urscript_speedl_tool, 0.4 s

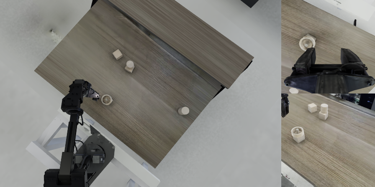R -189 894 90, 0 100 -2, -97 1 24, 47. Camera 1007, 0 99 11, 100 0 0

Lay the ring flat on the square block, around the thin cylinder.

halt
